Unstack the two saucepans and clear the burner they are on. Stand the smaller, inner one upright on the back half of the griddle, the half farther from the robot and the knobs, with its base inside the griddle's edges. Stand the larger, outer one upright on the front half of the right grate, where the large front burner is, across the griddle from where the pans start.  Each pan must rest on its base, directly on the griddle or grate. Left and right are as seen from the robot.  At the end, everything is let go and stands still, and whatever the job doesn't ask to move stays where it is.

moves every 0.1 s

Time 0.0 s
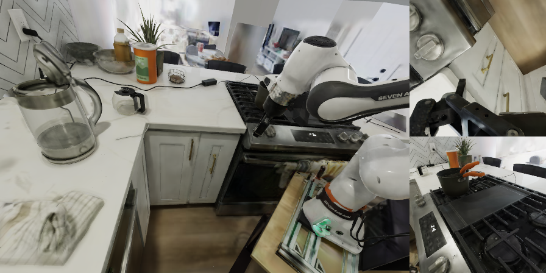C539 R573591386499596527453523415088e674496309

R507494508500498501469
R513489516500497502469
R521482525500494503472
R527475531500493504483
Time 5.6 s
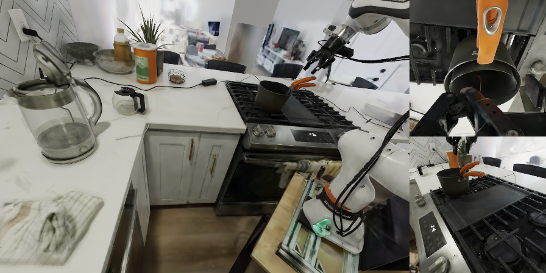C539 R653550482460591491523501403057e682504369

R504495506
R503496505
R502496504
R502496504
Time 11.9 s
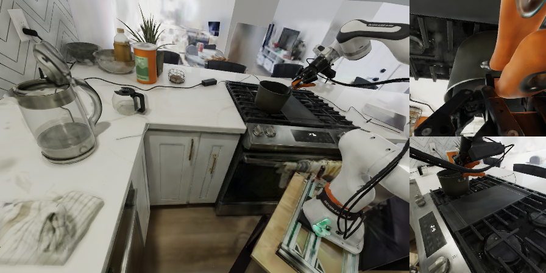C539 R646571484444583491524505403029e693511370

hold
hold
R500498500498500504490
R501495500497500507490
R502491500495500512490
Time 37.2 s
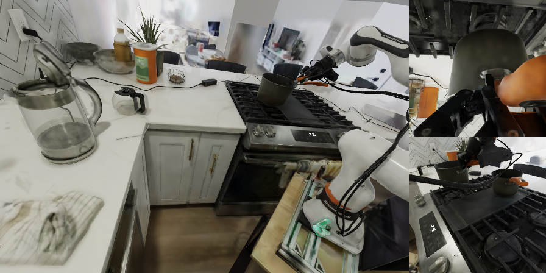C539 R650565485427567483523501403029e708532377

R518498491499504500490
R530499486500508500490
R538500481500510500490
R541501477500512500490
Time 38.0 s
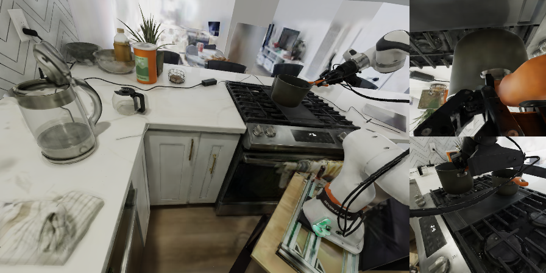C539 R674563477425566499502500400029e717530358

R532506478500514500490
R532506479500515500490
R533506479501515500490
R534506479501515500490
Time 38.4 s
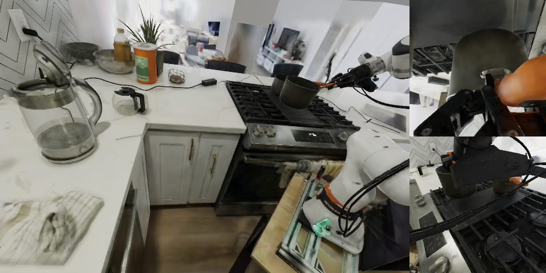C539 R686563471426566510487500401029e720529346

R534507478500515500490
R533507478500515500490
R533507479500516500490
R533507480501516500490
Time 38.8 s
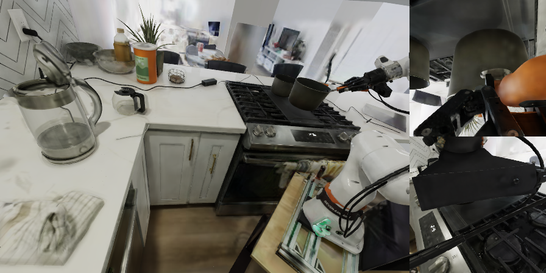C539 R698563466428566519474500403029e721528335

R533507480501516500490
R533507479501516500490
R533508479501516500490
R534508480501517500490
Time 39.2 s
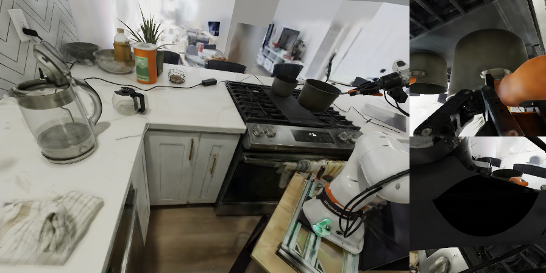C539 R712563459433566533457501410029e719528322

R534508480501517499490
R534508481501518499490
R535508482501518499490
R536509484500519499490
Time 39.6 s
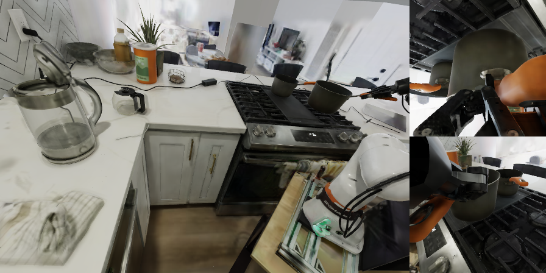C539 R725563453439566545441501419029e717527312

R538510486500519499490
R539511491500520498490
R541512494500521498490
R541516500500522497490
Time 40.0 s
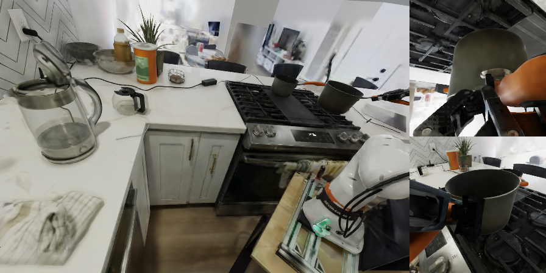C539 R738562449449564557426500433029e714527306

R540520503499522497490
R529521504498516496490
R519529503497511496490
R511533502497507495490
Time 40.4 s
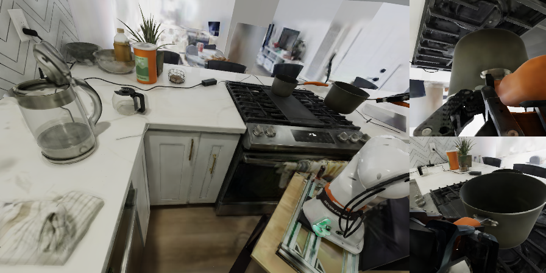C539 R746564450457563565416499445029e713528304

R508535501497505495490
R507534500497504494490
R506528500498503494490
R504524500498502494490
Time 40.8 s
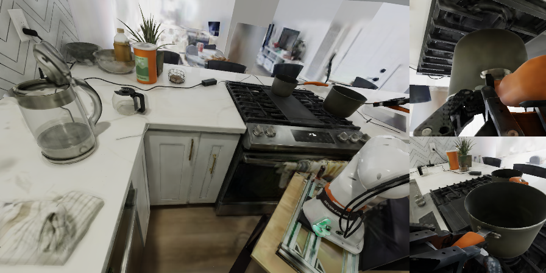C539 R747570451459564565415498448029e714528303

R503522500498502495490
R503522499498501495490
R503523499499501495490
R503524500499501494490
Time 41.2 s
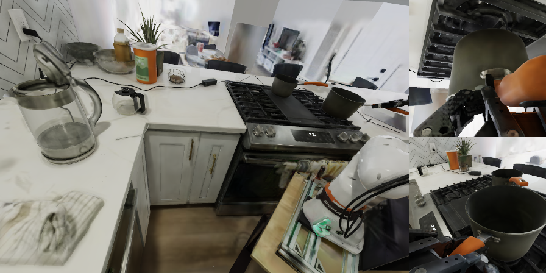C539 R748573451459564565414498449029e714528303

R503522500499501494490
R502519500499500494490
R502516500499500494490
R502514500500500494490
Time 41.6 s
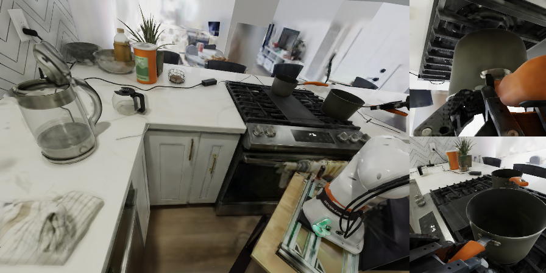C539 R748574451460564565414498449029e714528303

R502513500500500495490
R502513500500500495490
R502513500499500495490
R502513500500500495490
R502513500500500495490
R502513500500500495490
R502513500500500495490
R502513500500500495490
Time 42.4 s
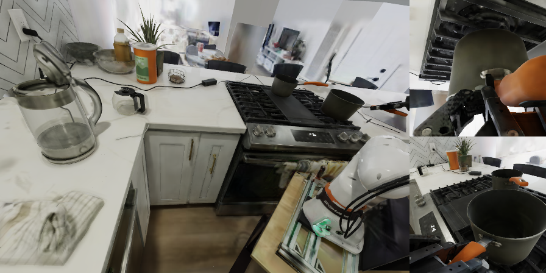C539 R748575451461565565414499450029e714529303

R501511499499499495490
R500508499500499496490
R501503499
R501503498
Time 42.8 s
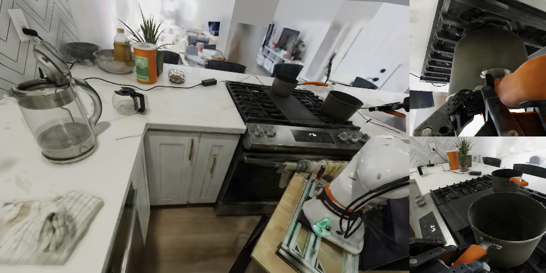C539 R748577451462565565414500450029e714529303

R501503498
R500503498
R500503498
R500503498
R500503498
R500503498
R500503497
R500503497
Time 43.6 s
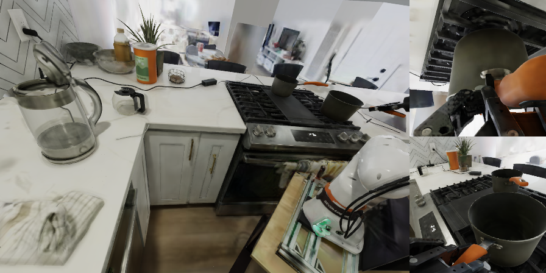C539 R748577451462565566414501449029e714529303

R501503497
R501503497
R501501497499500499540
R501499497499500499540
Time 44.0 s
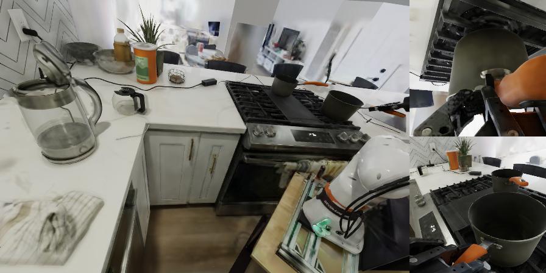C539 R748576452463565566414502449034e714529303

R501495496498500499540
R500496494496499499540
R502490490494499498540
R504484487492500498531
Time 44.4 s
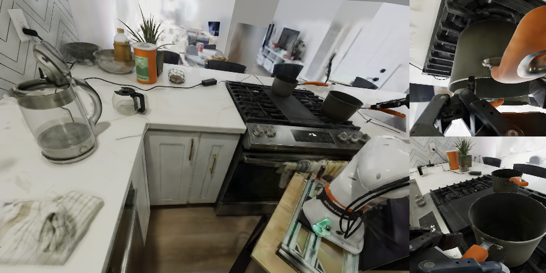C539 R748572452464565567414505449073e713528303

R506475482488500497521
R508469479486500496511
R509469479485500496500
R508471480484501496500
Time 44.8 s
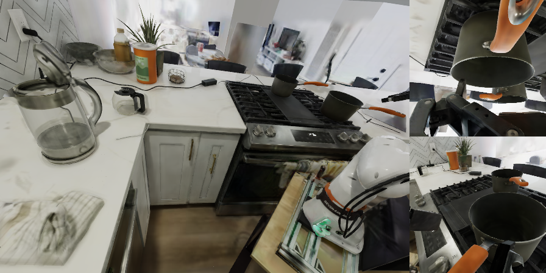C539 R750561450466568565414506449088e711524303

R507479482485501497500
R506485484487501497500
R504495487489501499500
R503502489490501500500
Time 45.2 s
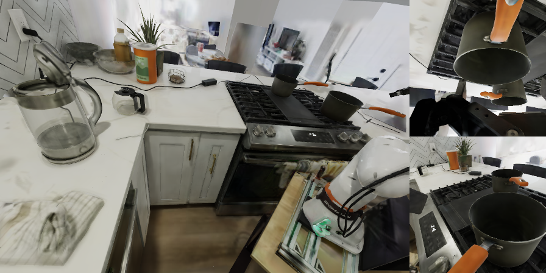C539 R752553447469574560415507448088e707519306

R502507490491501501500
R501508491492501502500
R500508491493501502500
R500508491493501502500
R500508491493501502500
R500508492493501502500
R500508491493501502500
R500508492493501502500
R500508492493501501500
R500508491493500501500
R500508491493500501500
R500508491493500501500
R501508492493501501500
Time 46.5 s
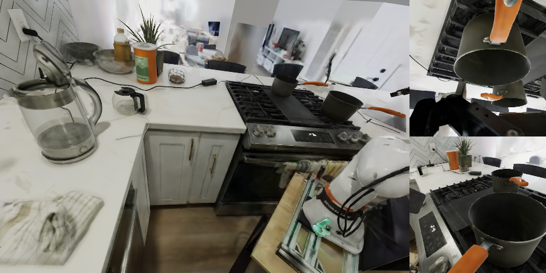C539 R752553447470575559414506449088e707518306

R501508492493501501500
R502507493494501501500
R502507494495501501500
R502507494495501501500
R502507494495501501500
R502507494495501501500
R502507494495501501500
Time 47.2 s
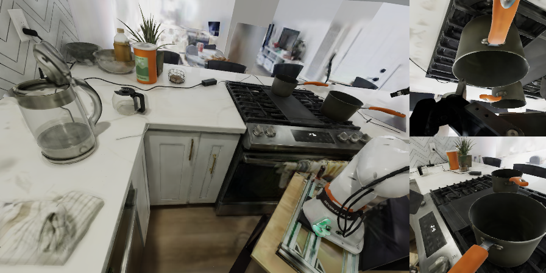C539 R751553446469575558414505448088e707518307

R502507494495501501500
R502505495496501501500
R502503497497500500500
R501502499
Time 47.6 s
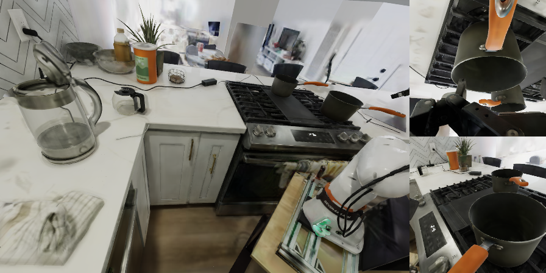C539 R752554445469577556414503449088e706517307

hold
hold
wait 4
R499499502
R499499502
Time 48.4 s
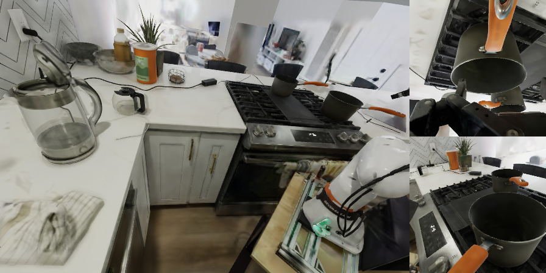C539 R752555445469578555414502449088e706517307

hold
hold
hold
hold
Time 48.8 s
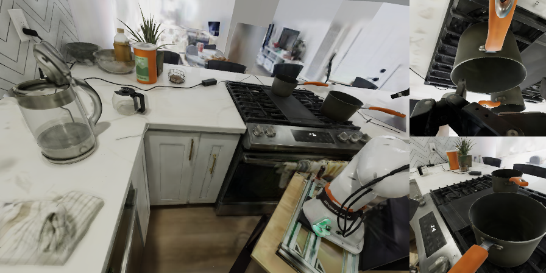C539 R752555445469578555414502449088e706517308

hold
hold
hold
hold
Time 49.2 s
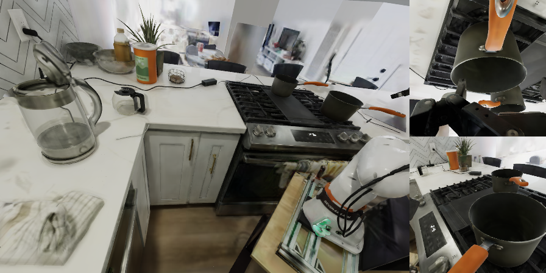C539 R752554445469578555414502449088e706517308

hold
hold
hold
hold
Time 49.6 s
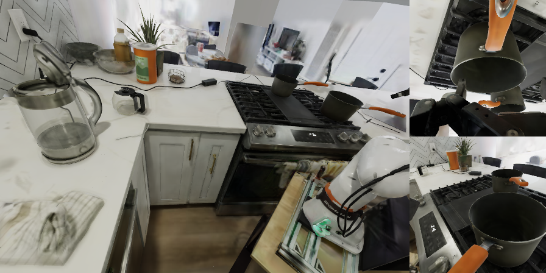C539 R752555445469578555414502449088e706517308

done
